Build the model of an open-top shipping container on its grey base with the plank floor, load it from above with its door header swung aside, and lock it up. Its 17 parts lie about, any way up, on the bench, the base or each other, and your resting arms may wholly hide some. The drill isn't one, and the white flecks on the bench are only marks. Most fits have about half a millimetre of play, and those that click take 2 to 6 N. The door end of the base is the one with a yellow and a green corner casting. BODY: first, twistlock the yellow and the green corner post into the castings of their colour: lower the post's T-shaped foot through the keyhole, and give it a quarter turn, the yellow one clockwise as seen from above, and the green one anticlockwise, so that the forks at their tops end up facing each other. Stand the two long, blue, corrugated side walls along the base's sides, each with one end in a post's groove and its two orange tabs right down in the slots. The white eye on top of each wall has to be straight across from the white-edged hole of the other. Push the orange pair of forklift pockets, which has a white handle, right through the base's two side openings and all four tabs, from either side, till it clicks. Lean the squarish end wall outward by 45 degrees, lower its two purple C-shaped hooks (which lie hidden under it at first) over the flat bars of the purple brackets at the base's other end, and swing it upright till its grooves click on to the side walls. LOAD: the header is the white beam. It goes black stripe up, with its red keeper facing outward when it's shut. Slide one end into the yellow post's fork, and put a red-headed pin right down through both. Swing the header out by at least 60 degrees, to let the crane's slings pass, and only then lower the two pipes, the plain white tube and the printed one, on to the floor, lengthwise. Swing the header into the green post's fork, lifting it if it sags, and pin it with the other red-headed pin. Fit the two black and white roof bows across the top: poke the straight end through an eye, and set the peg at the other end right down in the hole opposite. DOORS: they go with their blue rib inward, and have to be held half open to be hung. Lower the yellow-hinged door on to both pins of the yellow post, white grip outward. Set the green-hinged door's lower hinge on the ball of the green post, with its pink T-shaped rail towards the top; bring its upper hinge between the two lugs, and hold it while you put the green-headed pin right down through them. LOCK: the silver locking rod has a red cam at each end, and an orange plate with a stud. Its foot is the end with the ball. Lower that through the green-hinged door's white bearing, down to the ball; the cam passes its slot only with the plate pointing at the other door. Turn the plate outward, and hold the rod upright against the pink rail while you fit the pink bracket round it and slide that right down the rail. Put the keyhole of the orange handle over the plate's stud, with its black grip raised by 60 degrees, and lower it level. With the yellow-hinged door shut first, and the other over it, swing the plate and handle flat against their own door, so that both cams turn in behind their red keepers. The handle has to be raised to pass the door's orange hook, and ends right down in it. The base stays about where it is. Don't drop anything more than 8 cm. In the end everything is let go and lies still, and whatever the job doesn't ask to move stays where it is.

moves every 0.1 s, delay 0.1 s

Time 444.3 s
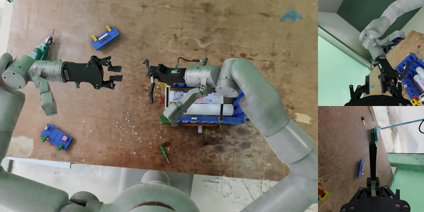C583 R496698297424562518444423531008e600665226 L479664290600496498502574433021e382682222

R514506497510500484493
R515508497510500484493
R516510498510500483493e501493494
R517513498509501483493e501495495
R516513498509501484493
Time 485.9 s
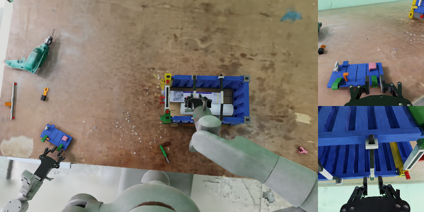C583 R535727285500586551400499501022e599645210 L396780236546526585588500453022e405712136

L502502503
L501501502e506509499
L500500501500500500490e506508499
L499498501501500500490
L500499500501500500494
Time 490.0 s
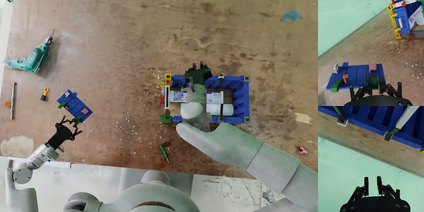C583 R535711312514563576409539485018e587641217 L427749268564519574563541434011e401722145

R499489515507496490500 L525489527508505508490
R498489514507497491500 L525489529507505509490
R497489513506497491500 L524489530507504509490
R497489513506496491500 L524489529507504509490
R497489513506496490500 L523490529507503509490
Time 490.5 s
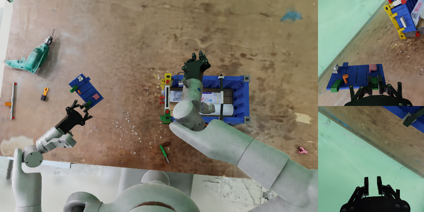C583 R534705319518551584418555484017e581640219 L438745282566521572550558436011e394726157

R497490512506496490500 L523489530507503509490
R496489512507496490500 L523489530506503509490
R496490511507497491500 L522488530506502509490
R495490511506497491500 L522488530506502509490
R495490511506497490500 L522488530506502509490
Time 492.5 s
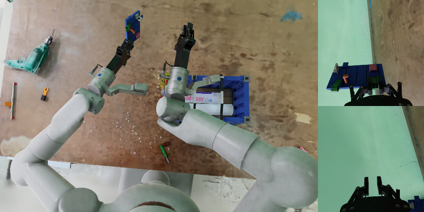C583 R525690335518506598460592502017e569646230 L482722334545531584489595471011e395726228

L527483509509501508490
L528483509510500511490
L526485506508501508490
L527486503508501508490
Re506505502 L527487503509501509490
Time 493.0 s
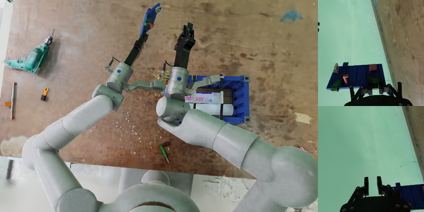C583 R525690335518506598460592502017e570647230 L494715338540525588474595485011e404726239

Re506505502 L529486501509502508490
L514492501505501504490
L512494499504501503490
L512494499504500504490
L515494498504501504490
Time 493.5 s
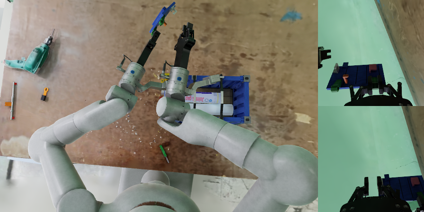C583 R525690335518506598460592502017e571647231 L503711338540520589465594495011e410725245

L512494499504501503490
L509496500503501502490
L507496500503501502490
L506496500503500502490
L507496499503500502490
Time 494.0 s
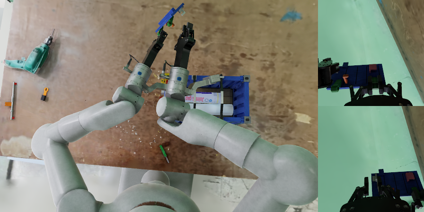C583 R525690335518506598460592502017e571648231 L508709337540517590461592500011e413724247

L507497499
L505497500502501502490
L503497500
L501498501
hold
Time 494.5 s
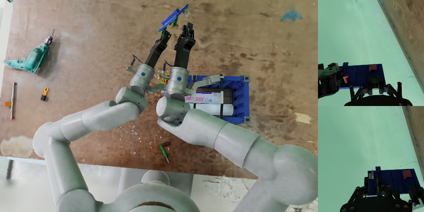C583 R525690335518506598460592502017e571648231 L510708337541516590459591503011e414724248

hold
hold
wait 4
R500500511501499501500
R500500519
R501503519
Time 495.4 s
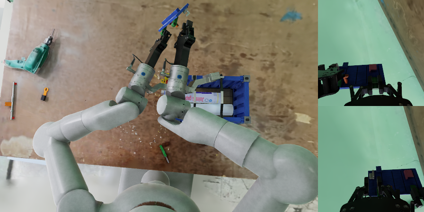C583 R525689339517505598459591503017e571649232 L510708337541515590459591503011e414724248

R499503510
R500503508e503509505
R501503509e504510506
R503504508
R502502506
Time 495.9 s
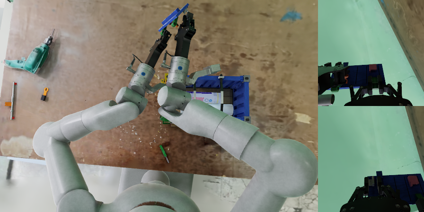C583 R525690344517505598459591503017e570652234 L510708337541515590459591503011e414724248

R501501506
R500502506
R500503506
R500502506e504508504
R500502506e505509505
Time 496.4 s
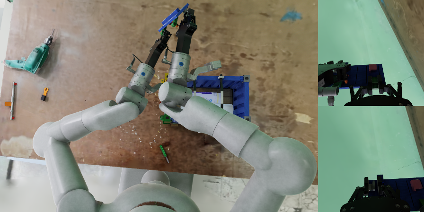C583 R525689347517504599460592503017e570653235 L510708337541515590459591503011e414724248

R501504504
R501503501
hold
hold
R499500500500499500489
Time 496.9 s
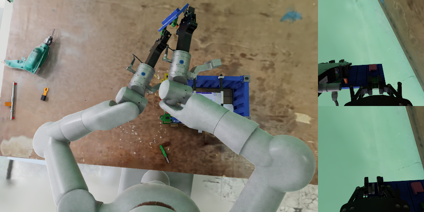C583 R526690348517505598459591503015e571655236 L510708337541515590459591503011e414724248

R499500500500499500489
R500500500500500500493
hold
hold
hold
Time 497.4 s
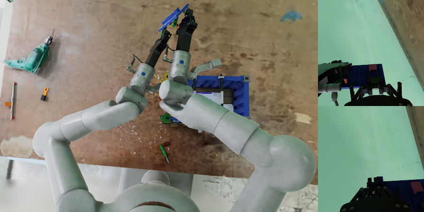C583 R526690348516505599459591502004e571655236 L510708337541515590459591503011e414724248

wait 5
R500500500500500500496
hold
L500500500500500500514
L500500500500500500511
L500500500500500500509
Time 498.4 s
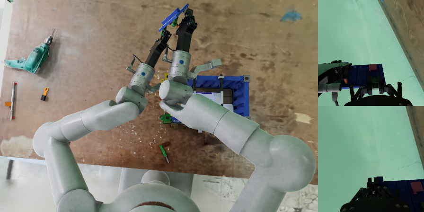C583 R526690348516505599459591502004e571655236 L510708337541515590459591503020e414724248

hold
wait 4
L499499496
L497499493
L493499486
Re505506502 L490499483
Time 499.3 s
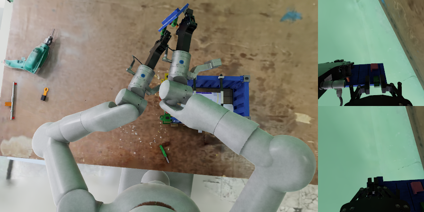C583 R526690348516505599459591502004e571656236 L509707334541515590459591504021e413724247

Re505507502 L493499487
L494500490
L494501490
L494500491
L495501493
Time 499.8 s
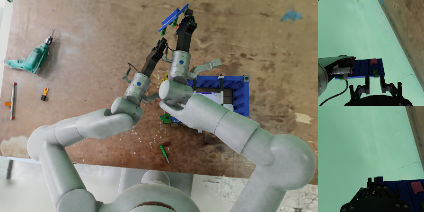C583 R526690348516505599459591502004e572657236 L506706328541515590459591504021e409724245

L495501494
L496501494
L496500495
Re504506502 L496501495
Re505507502 L496501496
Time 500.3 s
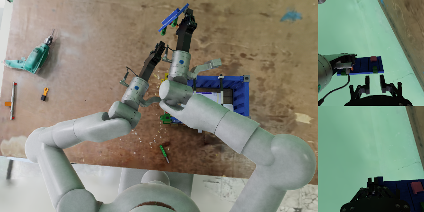C583 R525690348516504599460592503004e573657237 L505705325541515590459591504021e408724244

R500502500 L498502498
L499502500
L499502500
L499502500
L499502500
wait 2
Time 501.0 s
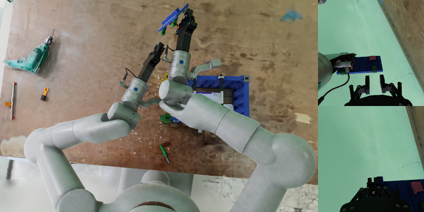C583 R525690348516505599459591502004e574658237 L504706325541515590459591503021e407724243

hold
R488493499499497507497 L499511497494503501500
R475485498498494513497 L499522494489506502500
R478485498499495511497 L497517496491504502500
R478484497500495510497 L495518494491504502500
R472484496498494512497 L494522491488506503500
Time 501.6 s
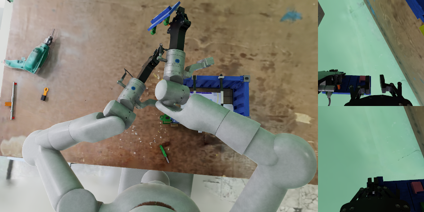C583 R516685347508509599446584497004e574658237 L504713322547529583457590493021e404724241

R476485496499495511497 L493519493491505502500
R475485494499494510497e502503501 L491517492491505502500
R471485492498492512497 L489523487489507502500
R475487493498493511497 L488518490491505502500
R476488491498494510497 L487519488491505502500
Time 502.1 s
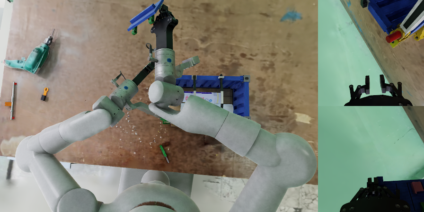C583 R503677344495512599431572488004e574658237 L500724316554545571452586482021e398722236

R472487488498493511497 L485521483489506502500
R473487489499493510497 L485519486490505502500
R473488488498492510497 L484518484491505502500
R470489485498491511497 L481520480489506501500
R475489486498493510497 L482518482490505501500
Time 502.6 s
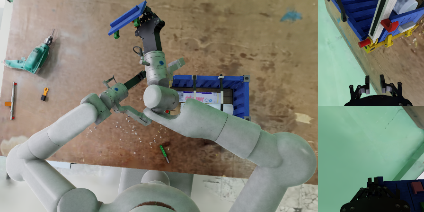C583 R489670338480512597421557476004e574659237 L493734306560558554447580472021e392720229

R477491486498493510497 L481516482491505502500
R474490483498492511497e502508504 L480517477489506501500
R476492483497492510497 L480516480490505501500
R477495483497493510497 L479517480490504501500
R478495481497493510497 L477517477489505501500
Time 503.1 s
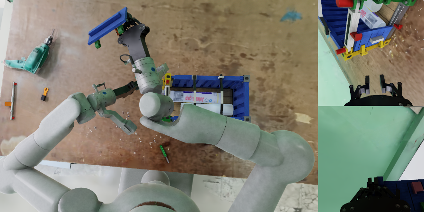C583 R477665329465511593416540463004e575661238 L483742294565568535443573463021e384714220

R478496480497492509497 L477516479489504501500
R479498479496492510497 L477516480489503501500
R481501478495492511497 L476517478488504500500
R483503479495493510497 L477516480488503500500
R486508479495494509497 L477519483488502501500
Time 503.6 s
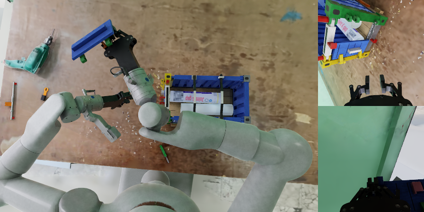C583 R468665320452510587416524451004e576665239 L473749284566573517440565454021e380709213

R487512478494494510497 L477522483488503501500
R488513478493494509497 L477523484489502500500
R492520478492495509497 L487515491493501500500
R495526477490495510497e510527505 L496506497
R497527480491496508497e510526504
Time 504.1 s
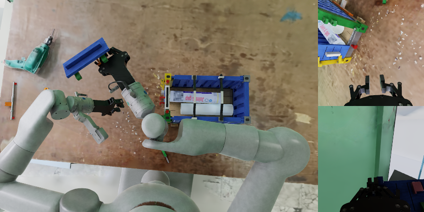C583 R463672308443512581419503442004e580672240 L466757278566575504438558447021e378705210

R501529483491497507497
R503533482490498506497 Le499494500
R504535482489498506497 Le499494501
R505535483489499506497 L499499501
R507536485489499505497
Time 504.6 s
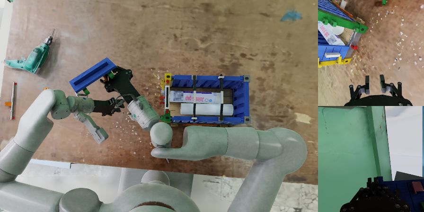C583 R464687300438518577421484440004e585683241 L466757278566575504438558448021e378705211

R507537484489499504497
R504523490494500502497
R505523490494500502497
R507528487491500504497e509522496
R508537484489500504497e511526494
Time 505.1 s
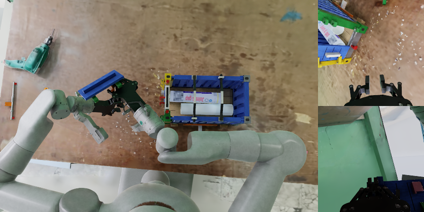C583 R467701294437525573423472443004e589691239 L466757278566575504438558447021e378705211

R508536484489500504497
R509536483489500503497
R509536483489501503497
R508536482489501504497
R508536481488500504497
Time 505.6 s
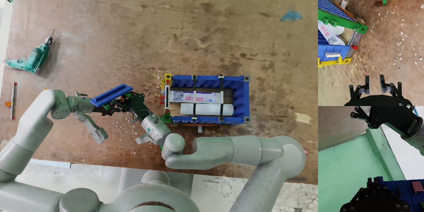C583 R471717286436534569424457451004e594701236 L466757278566575504438558447021e378704211

R509536481488500504497
R509534481488501504497
R508535479488501505497e511525485
R507534479488500505497e511525483
R507534479487501506497
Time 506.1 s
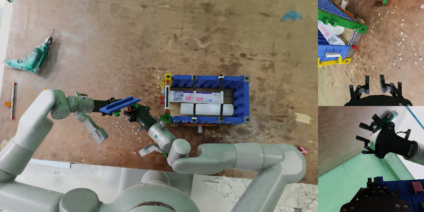C583 R475734277433542562428442461004e600711229 L466757278566575504438558447021e378704211

R507532479487502507497
R505530479488501506497
R505531480488501507497 Le499495500
R504532480487502509497 Le499494500
R504526484489502507497
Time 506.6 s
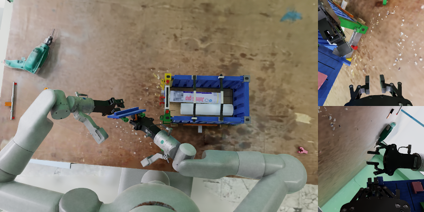C583 R478748268429545555436427477004e605720221 L466757278566575504438558447021e378704211

R503525486490502509497
R503527486489503513497
R507534490488504514497
R508532495489505515497
R511530502492506515497e506519469
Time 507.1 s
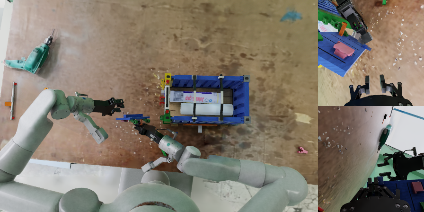C583 R480759264422537551454412493004e609727210 L466757278566575504438558447021e378703211

R512526505495506514497e503517472
R511520505497505510497
R510515504498504507497
R509509505500503506497
R509508505500503505497
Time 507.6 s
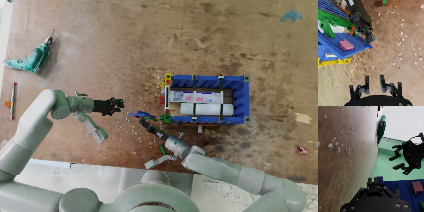C583 R484768267421525556470405499004e610733201 L466757278566575504438558447021e378703211

R507507504500502504497
R505505503500502503497
R505504503500502503497
R505503503501502503497
R505504503501501503497
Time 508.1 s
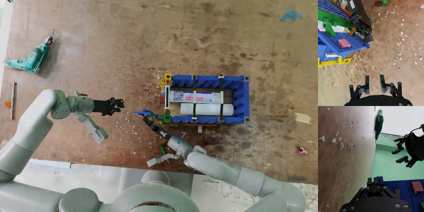C583 R487770268421520559475403500004e610734198 L466757278566575504438558447021e378703211

R504504502500501503497
R503502501
hold
hold
hold
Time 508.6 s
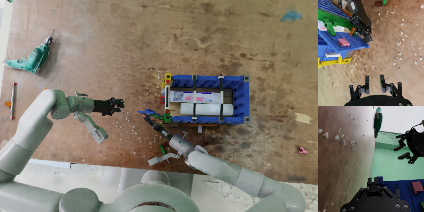C583 R488771269422518559478403500004e610734197 L466757278566575504438558447021e378703211

hold
R500501500
R500504500
R500504500
R499502499
R499502499
R499503499
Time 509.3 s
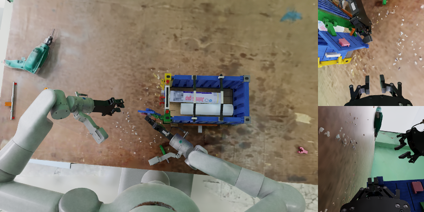C583 R489772269422517560478402500004e610735197 L466757278566575504438558447021e378703211

R499504498
R499504498
R499504498
R499504498
R498504498
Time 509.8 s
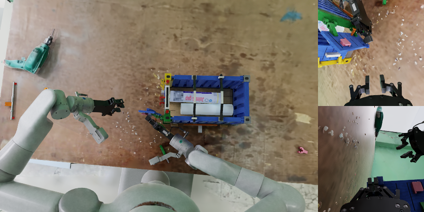C583 R489773269422517560478402500004e610735197 L466757278566575504438558447021e378703211

R499504498
R499504498
R499504498
R499504499
R500504499
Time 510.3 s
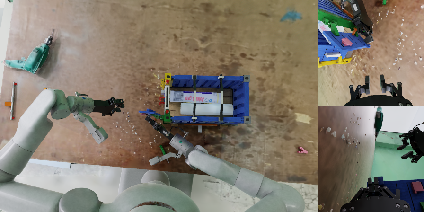C583 R489774269422517560478402499004e610735197 L466757278566575504438558447021e378703211

R500503499
R500502499
R500502499
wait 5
R499500499
R499499499500499502497
R499497500500499504497
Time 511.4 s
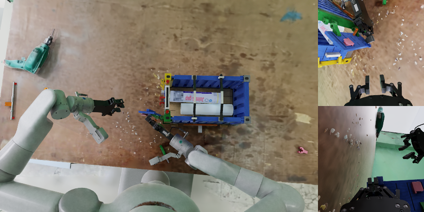C583 R489775269421517559479402499004e610735197 L466757278566575504438558447021e378703211

R499497500500500504497
R499497501500500504497
R499497501500500505497
R499497500500500505497
R499497500500500504497
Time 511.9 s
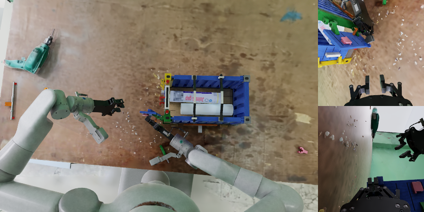C583 R489774269420511559486401500004e609736196 L466757278566575504438558447021e378703211

R499497500500500504497
R499496500500500504497
R499496500500500504497
R499496500500500505497
R499496500500500505497
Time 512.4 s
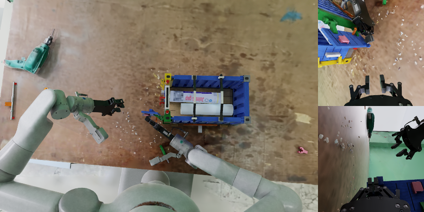C583 R488773269420506559492400500004e608737196 L466757278566575504438558447021e378703211

R499497500500500504497
R499497500500500504497
R499497500500500504497
R499497500500499504497
R499497500500499503497
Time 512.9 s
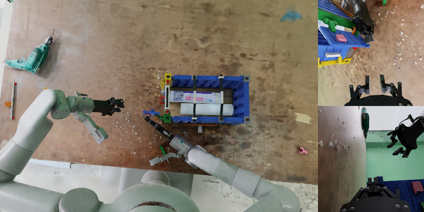C583 R488772269419501559498400500004e608739195 L466757278566575504438558447021e378703211

R500498501
R500498501
R500498501
R500498501
hold
hold
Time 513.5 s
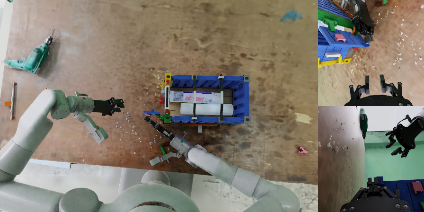C583 R488771269419500559499400500004e608738195 L466757278566575504438558447021e378703211

hold
R500502500500501496497
R501505500500501492497
R501503499501500494497
R501503499501499493497
R501506499500500490497
R502505499500500490497
